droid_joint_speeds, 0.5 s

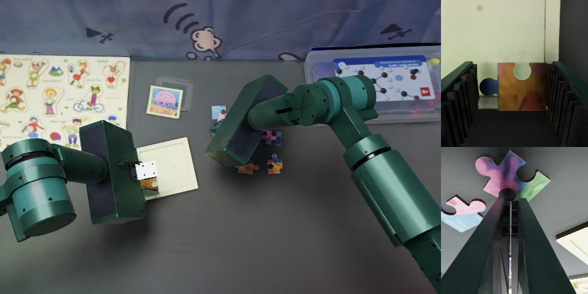R joints -67 106 93 -54 3 58 135, 461 -3 30, 21 38 -90, -87 49 1, 2. L joints -99 -87 138 -92 -12 79 14, 355 131 31, 9 -27 -96, -97 -23 -3, 39. Camera 221 -8 714, 28 0 -96, 0 -100 0

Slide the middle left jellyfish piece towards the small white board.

[0.13, -0.09, -0.15, 0.26, 0.14, -0.07, -0.01, 0.98, -0.05, -0.05, 0.00, 0.11, -0.04, 0.00, 0.00, 0.58]
